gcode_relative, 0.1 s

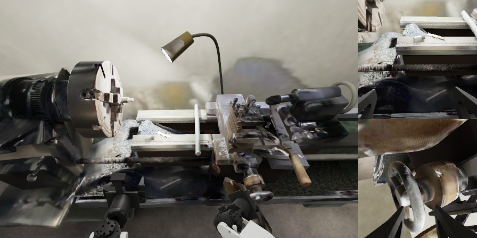R 420 -226 60, 56 -64 -53, 83 44 34, 36. L 440 241 159, 92 -1 -39, 0 -100 1, 90. Base. Camera 158 62 787, 69 0 -73, 0 -100 0

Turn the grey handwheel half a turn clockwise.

T1 G91 G1 X-0.2 Y-0.4 Z-0.4 A-0.1 B0.0 C-0.2 S20.4
T2 G91 G1 X0.0 Y0.0 Z0.0 A0.0 B0.0 C0.0 S89.2
